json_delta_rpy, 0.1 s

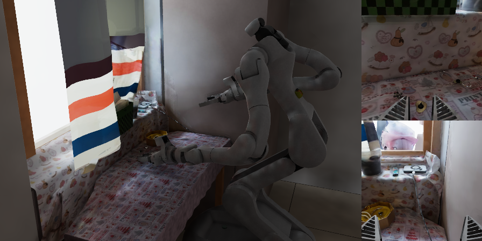R 334 -275 217, 93 -4 -37, -4 -100 1, 119. L 519 143 31, 88 -32 -34, -34 -94 0, 32. Camera -281 1666 847, 34 -87 -34, -93 -36 0

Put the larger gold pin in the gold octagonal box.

{"left": {"position": {"x": 1.1, "y": -0.3, "z": -1.6}, "grip": 0.28}}
